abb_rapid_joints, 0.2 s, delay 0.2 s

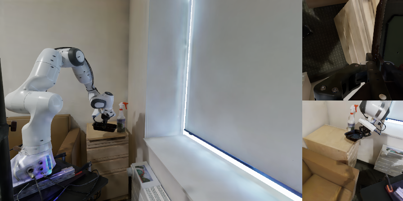R joints 22 28 -10 -123 51 154 21, 580 139 101, 13 30 -94, 81 52 28, 10. Camera -369 -813 534, 88 46 -13, 46 -88 3
MoveAbsJ [22.1,28.3,-10.0,-122.8,51.4,153.8,21.0], vmax, fine, tool0;
g_MoveTo 9.8;

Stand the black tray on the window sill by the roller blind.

MoveAbsJ [20.9,20.2,-13.8,-132.5,51.3,152.7,23.6], vmax, fine, tool0;
g_MoveTo 0.5;
